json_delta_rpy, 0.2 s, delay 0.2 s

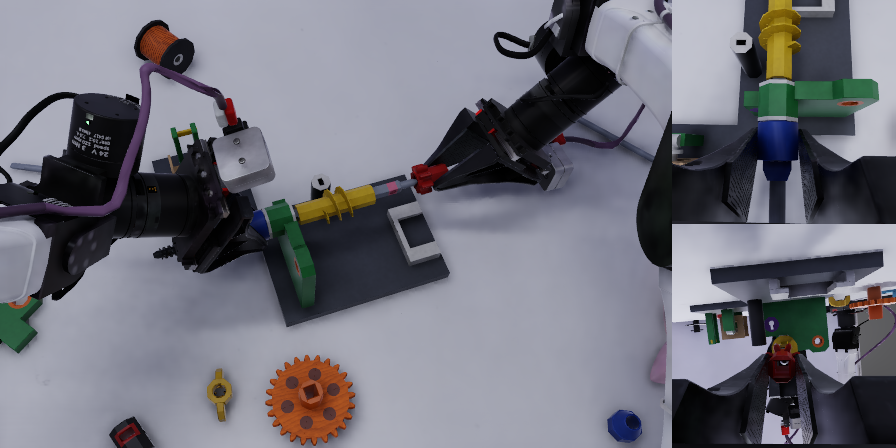R 399 -142 79, -30 64 -71, -94 -33 9, 20. L 328 60 88, 28 -82 -50, -95 -33 0, 30. Camera 3 12 706, 47 -5 -88, -1 -100 5

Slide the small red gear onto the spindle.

{"right": {"position": {"x": -2.4, "y": 4.3, "z": 0.2}, "grip": 0.00}, "left": {"grip": 0.00}}
